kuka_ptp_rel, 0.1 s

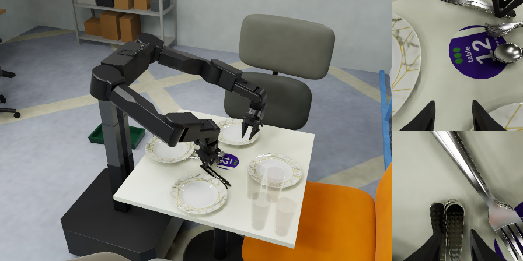R joints -73 16 105 -75 -6 67 14, 424 -68 20, -3 2 -100, 55 84 0, 29. L joints 72 -12 -78 23 -15 -77 46, 564 118 96, -12 -70 -71, -99 17 0, 36. Camera 880 -1459 1221, -29 77 -56, 94 35 0

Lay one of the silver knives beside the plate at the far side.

R: PTP_REL {A1 -0.03, A2 -0.07, A3 -0.04, A4 -0.10, A5 0.07, A6 -0.05, A7 -0.13}
R: GRIP(29.0)
L: GRIP(36.7)
